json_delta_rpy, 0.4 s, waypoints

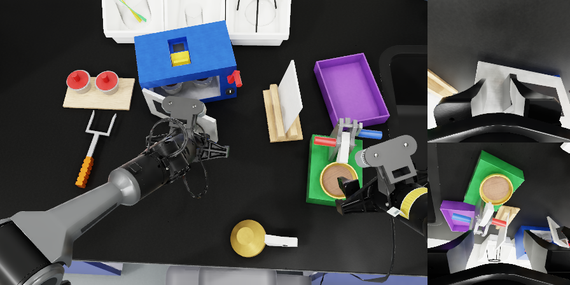R 233 -209 193, 58 22 -79, -36 93 0, 70. L 345 101 85, 54 -9 -83, 14 99 -2, 30. Camera 0 3 845, 41 7 -91, 5 -100 -5

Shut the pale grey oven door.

{"right": {"position": {"x": 0.4, "y": 0.9, "z": 0.4}, "rotation": {"roll": 0.1, "pitch": 0.0, "yaw": 0.5}}, "left": {"position": {"x": 79.9, "y": -34.7, "z": 22.7}, "rotation": {"roll": -0.5, "pitch": -8.4, "yaw": 3.5}}}
